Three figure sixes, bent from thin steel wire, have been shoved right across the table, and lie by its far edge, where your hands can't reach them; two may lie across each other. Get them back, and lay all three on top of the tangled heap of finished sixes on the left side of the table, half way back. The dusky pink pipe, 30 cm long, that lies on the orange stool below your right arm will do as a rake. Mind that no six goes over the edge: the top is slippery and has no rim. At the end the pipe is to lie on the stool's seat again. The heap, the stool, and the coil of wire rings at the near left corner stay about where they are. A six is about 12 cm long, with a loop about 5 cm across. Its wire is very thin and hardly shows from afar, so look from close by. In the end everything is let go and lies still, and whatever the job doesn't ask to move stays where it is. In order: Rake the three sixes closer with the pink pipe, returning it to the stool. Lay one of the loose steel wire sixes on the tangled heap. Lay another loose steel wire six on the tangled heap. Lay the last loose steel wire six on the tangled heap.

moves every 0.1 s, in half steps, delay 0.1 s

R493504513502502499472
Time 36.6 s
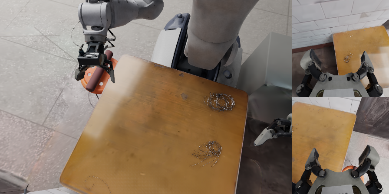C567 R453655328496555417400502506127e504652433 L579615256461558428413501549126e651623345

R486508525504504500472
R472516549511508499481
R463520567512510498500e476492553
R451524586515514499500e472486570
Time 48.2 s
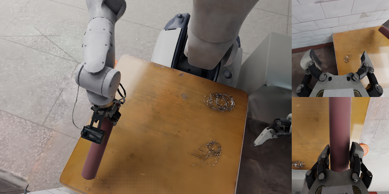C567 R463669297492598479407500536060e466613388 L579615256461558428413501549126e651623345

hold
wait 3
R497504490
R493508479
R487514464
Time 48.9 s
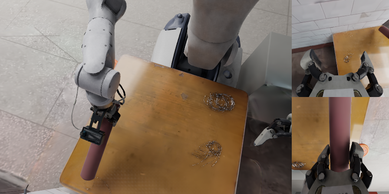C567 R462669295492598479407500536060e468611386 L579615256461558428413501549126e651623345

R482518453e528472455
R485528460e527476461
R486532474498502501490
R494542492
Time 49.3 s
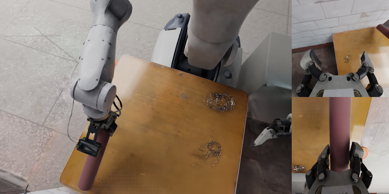C567 R460673288492597478407500536060e472608380 L579615256461558428413501549126e651623345

R500544500
R506534520502498499490
R508520536502494499490
R506510549502494499490
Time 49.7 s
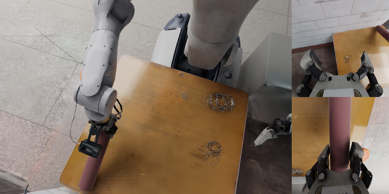C567 R459679290492597478406500535060e472611382 L579615256461558428413501549126e651623345

R509508550502494499490
R509508550502494499490
R510506552502492499490e458500549
R509506554502492499490e458494552
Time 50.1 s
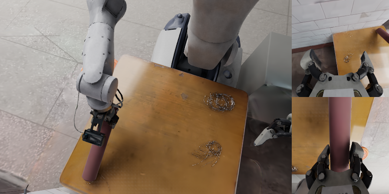C567 R461680299494597478405501531060e464614392 L579615256461558428413501549126e651623345

R504506554501492502490
R506506567500488500490
R509506579500486500490
R507504589500484500490
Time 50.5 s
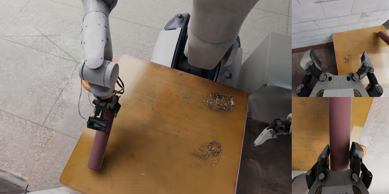C567 R461680310494597478403500525060e457613402 L579615256461558428413501549126e651623345

R511504592501482497490
R509504593502480499490e464474585
R508504591500478500490e469466582
R508504591500478500490
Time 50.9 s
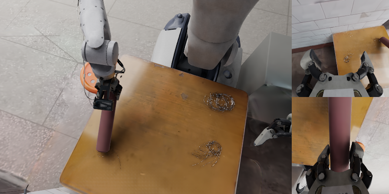C567 R463680330498597476401500510060e450609421 L579615256461558428413501549126e651623345

R511506592502478499490
R511506587503478501490
R511504585503478501490
R513504584502476499490
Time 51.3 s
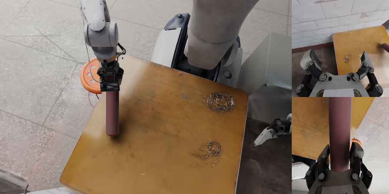C567 R464680345501597477400500497060e446602435 L579615256461558428413501549126e651623345

R512506582502476499490
R513506579502476499490
R514506577502476499490
R515506574502476499490
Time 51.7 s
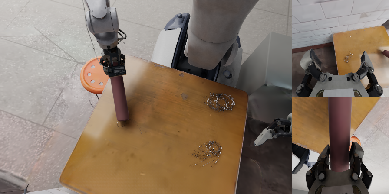C567 R466681360505597477402500479060e446593447 L579615256461558428413501549126e651623345

R516506573503476501490
R518504567503476501490
R522504566502474499490
R519506556502478499490
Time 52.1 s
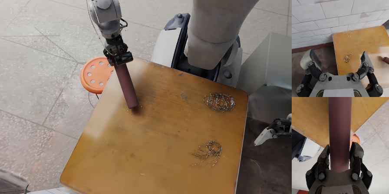C567 R470681374509597478408499460060e447583455 L579615256461558428413501549126e651623345

R517506548504482498490
R512504535504486498490
R509504525502490499490
R506504515
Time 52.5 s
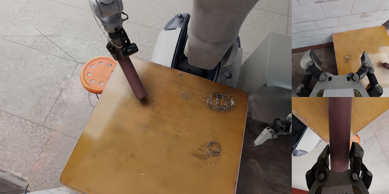C567 R472681381511597479413500451060e448578458 L579615256461558428413501549126e651623345

R505504509
R501502506
R501502506
R503504505
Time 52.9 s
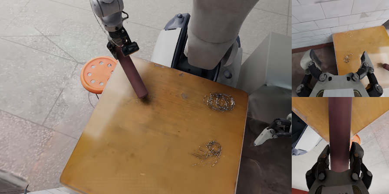C567 R472681381512597479413500450060e448577459 L579615256461558428413501549126e651623345

R502504504
R502502504
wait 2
R500490500
R499476498
R501452486
R503434471496502502490
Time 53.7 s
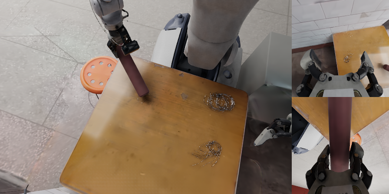C567 R473679383513598482413502450060e448577459 L579615256461558428413501549126e651623345

R517450439494506501490
R530474411494510501490
R544492397492512498490
R544498395490514498490
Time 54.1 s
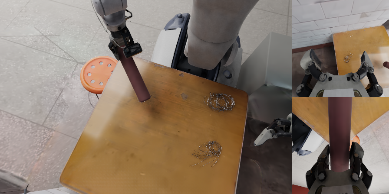C567 R477672372511597480411501455060e447584454 L579615256461558428413501549126e651623345

R544500395493514499490
R545500394493512499490
R546500391492512498490
R547502393492514498490
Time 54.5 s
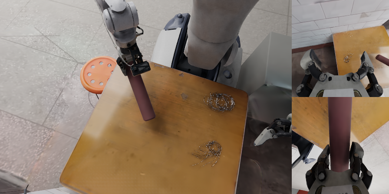C567 R486674352509597476407500464060e446602437 L579615256461558428413501549126e651623345

R545502394493514499490
R546504396495514498490
R545502394495514498490
R545502394493514499490
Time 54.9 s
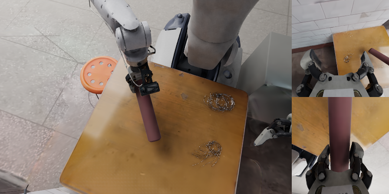C567 R497676330507596472403500474060e454615415 L579615256461558428413501549126e651623345

R545502394493514499490
R546504396495514498490
R545502394495514498490
R544502392495514498490e558492410
